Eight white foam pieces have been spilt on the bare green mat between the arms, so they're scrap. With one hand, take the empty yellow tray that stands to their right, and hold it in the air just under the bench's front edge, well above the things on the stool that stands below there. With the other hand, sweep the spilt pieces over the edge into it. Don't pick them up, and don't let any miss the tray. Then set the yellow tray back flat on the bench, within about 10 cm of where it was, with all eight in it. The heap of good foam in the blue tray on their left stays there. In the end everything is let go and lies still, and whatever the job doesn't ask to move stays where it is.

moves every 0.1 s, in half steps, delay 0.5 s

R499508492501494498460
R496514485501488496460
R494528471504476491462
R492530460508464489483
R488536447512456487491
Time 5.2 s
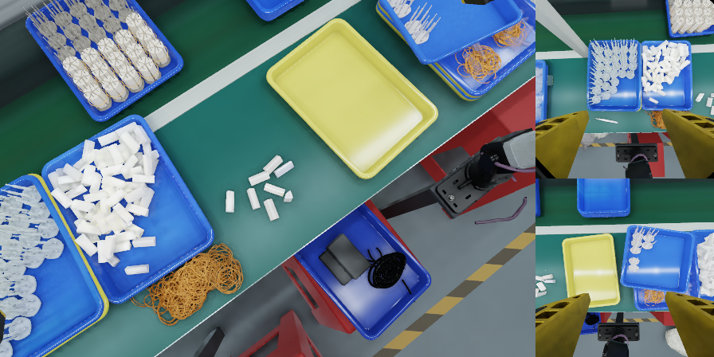C577 R588618361475589537580498560094 L409616230475587543583497555095

R488536447513450485500
R487540446513448485500
R487542449513448485500
R486544451513446485500
R486544451513446485500
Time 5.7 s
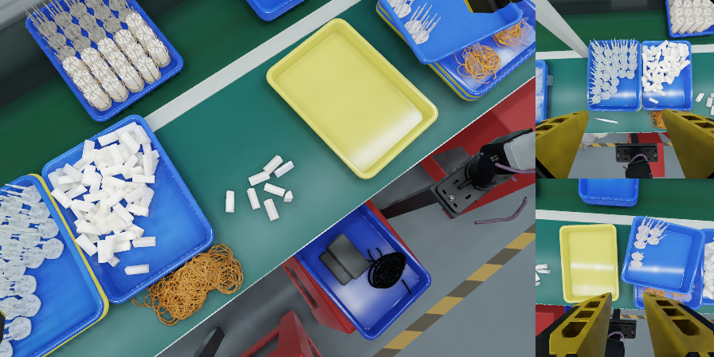C577 R587625355475591533571494570039 L409616230475587543583497555095

R486544451513446485500
R487544449512448484500
R489544450512448484500
R491546451512450484500
R491548451512450484500
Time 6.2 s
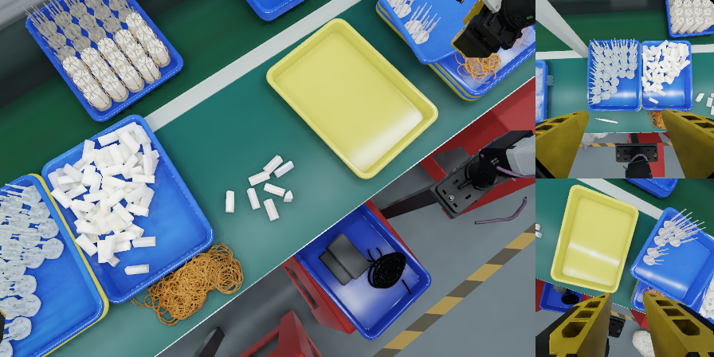C577 R585634345475592529547486587039 L409616230475587543583497555095

R491548451512450484500
R492550453512450484500
R493552455512450484500
R493554455512452484500
R491556457512452484500
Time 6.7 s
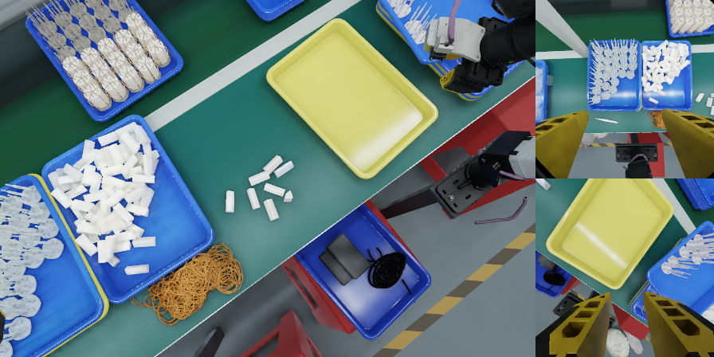C577 R582646332476594524510478597039 L409616230475587543583497555095

R492558460510452485500
R493558465509454487500
R494538478509468491500
R494532481507470493500
R493530483507472493500
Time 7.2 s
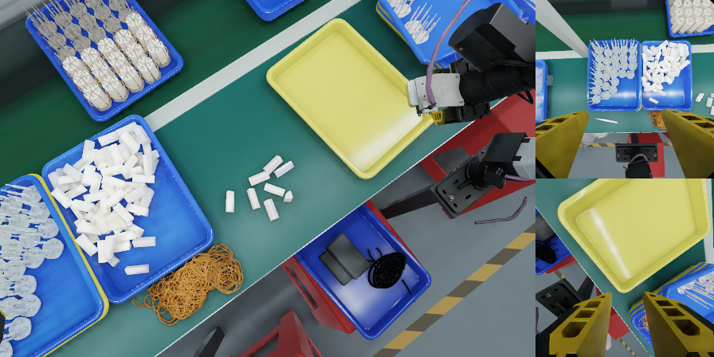C577 R579657321480596521474475593039 L409616230475587543583497555095

R497532480506474492500
R498530482504478491500
R499526484505482494500
R500524486502484494500
R503520490502486494500
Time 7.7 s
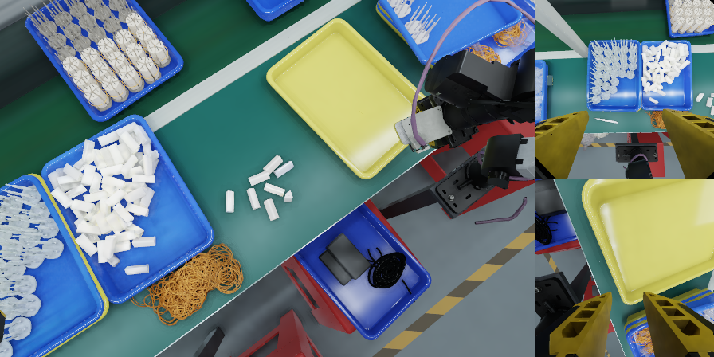C577 R578666315482596520451474583039 L409616230475587543583497555095

R503518490502486494500
R503518490502486494500
R504518488502486494500
R504516491502488494500
R504514491502490494500
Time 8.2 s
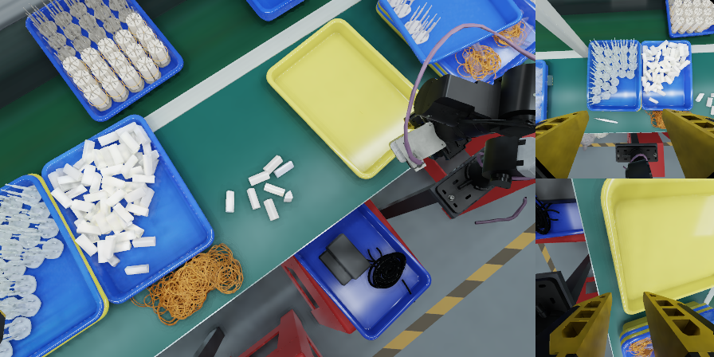C577 R577671312483597519442474577039 L409616230475587543583497555095

R506510495502494494500
R508508496501494496500
R508506496501496496500
R508506496
R508506496
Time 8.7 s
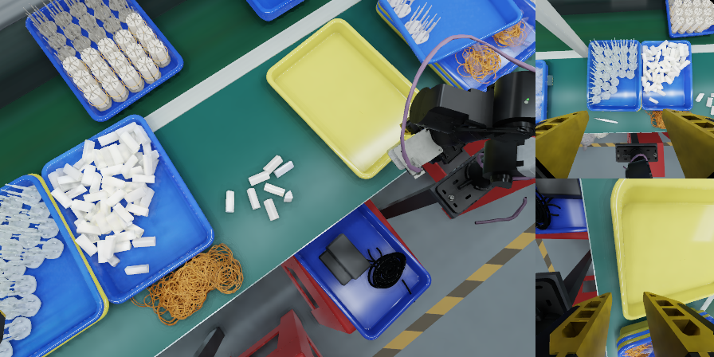C577 R576673310483597519437474573039 L409616230475587543583497555095

R508506496
R510506497
R510506497
R510506497
R510506497
R510506497
R508504496
R505502496
R505502496
R507502497
R506502499
R506500499
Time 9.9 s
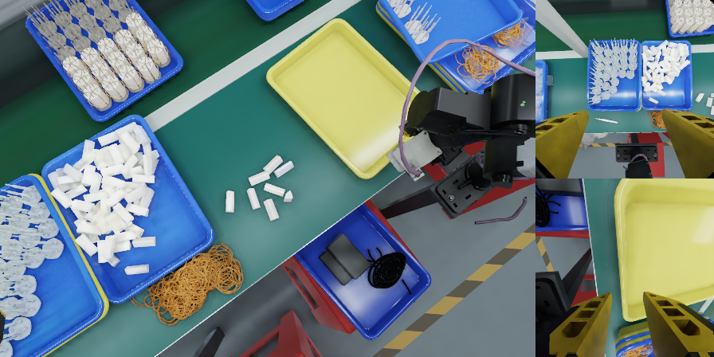C577 R576674310484597520435474572039 L409616230475587543583497555095

R506500499
R504500498
R506500499
R506500499
R506500499
R504500498
R500516503
R497530508
R493540510
R487538511
R482530512
R483516510501502506500
R484514508
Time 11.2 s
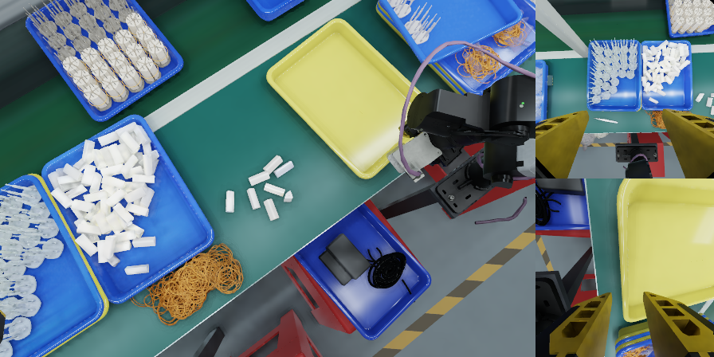C577 R577676310484597520434475571039 L409616230475587543583497555095

R487514508
R491518509
R493518507
R493510507
R492510504
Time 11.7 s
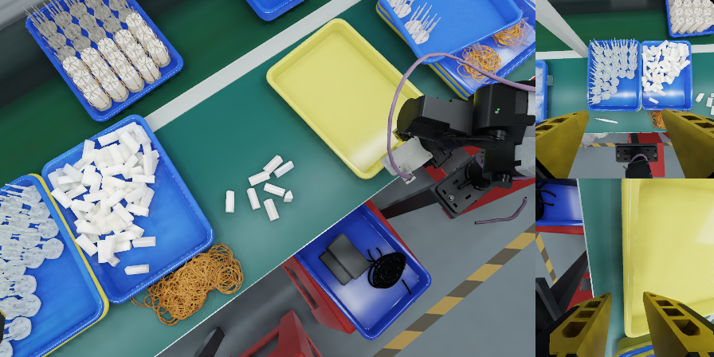C577 R576683311486597520433476570039 L409616230475587543583497555095

R494510505
R497510505
R497506505
R497502505
R498502503
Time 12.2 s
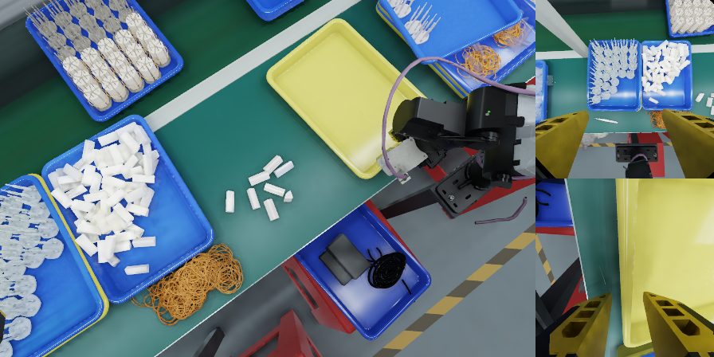C577 R575685311486597520433476570039 L409616230475587543583497555095

hold
hold
hold
hold
hold
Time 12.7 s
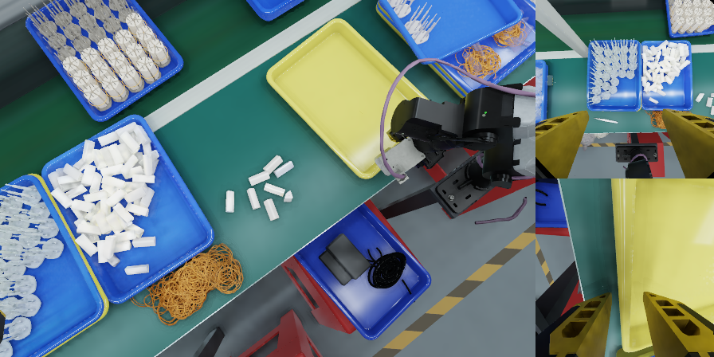C577 R575686312485597520433475570039 L409616230475587543583497555095

hold
hold
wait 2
R500500500499500502461 L513508512500500500460
R500500500499500502461 L527514527501500498460
R500500500499500502484 L544524541501500498460
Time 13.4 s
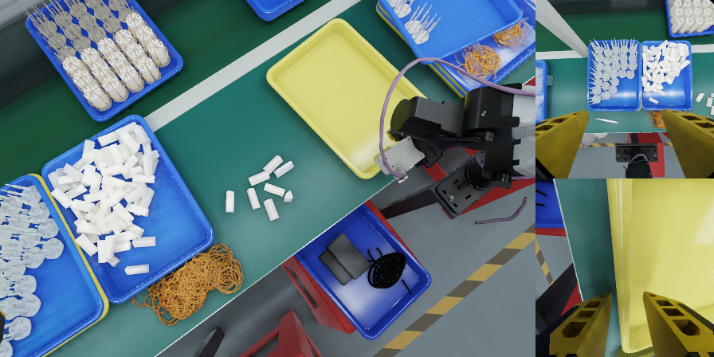C577 R574687312485597520434475571039 L409616230475587543583497555095

L551522549504498498469
L551520549507496500479
L547518551507492500495
R498478499 L547518551507490500500
R498458496 L545518554507490500500
R499432484502498504497 L540520551507490500500
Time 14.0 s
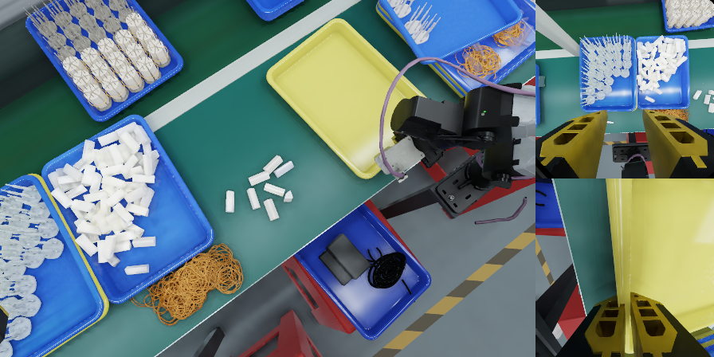C577 R575687312485597520434475571004 L414620234479588542585496552038

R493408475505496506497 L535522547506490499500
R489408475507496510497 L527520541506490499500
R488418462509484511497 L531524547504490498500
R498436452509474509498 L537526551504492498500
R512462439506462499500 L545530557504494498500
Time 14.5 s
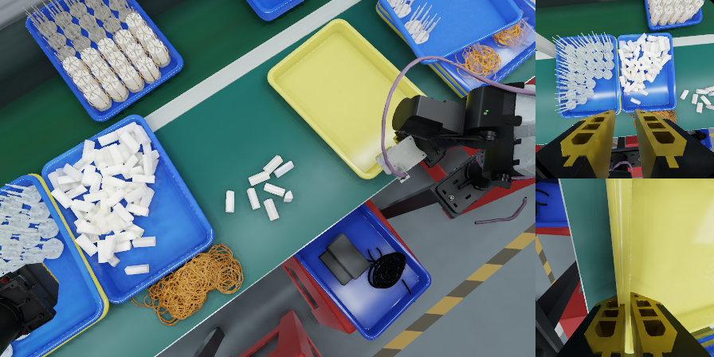C577 R576686312487597519434477571004 L427625245482588544587494549025

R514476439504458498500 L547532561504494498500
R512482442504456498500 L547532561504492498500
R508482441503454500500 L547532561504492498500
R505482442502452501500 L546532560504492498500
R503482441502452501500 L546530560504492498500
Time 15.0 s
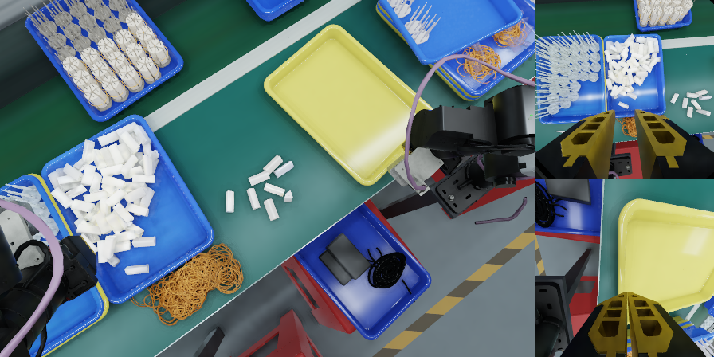C577 R573672303477596519426471561000 L436630254483588545586491549025

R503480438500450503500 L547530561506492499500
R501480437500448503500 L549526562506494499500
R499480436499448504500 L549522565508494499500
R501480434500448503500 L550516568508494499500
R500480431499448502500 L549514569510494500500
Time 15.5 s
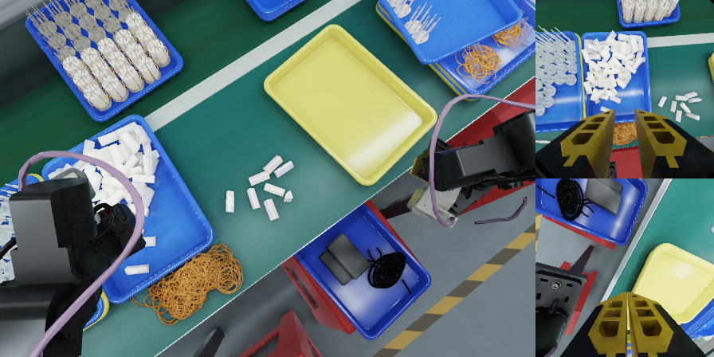C577 R576671290475596512410472534000 L448637266486588545587489549025

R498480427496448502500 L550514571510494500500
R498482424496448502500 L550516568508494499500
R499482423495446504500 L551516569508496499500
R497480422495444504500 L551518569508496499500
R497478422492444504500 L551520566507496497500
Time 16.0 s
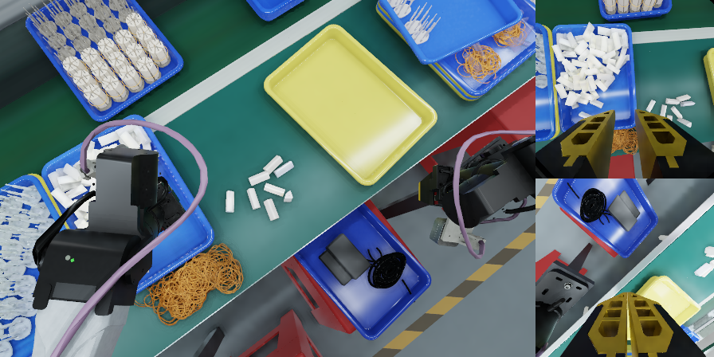C577 R577670278472596504404472502000 L459645276487589544587488548025

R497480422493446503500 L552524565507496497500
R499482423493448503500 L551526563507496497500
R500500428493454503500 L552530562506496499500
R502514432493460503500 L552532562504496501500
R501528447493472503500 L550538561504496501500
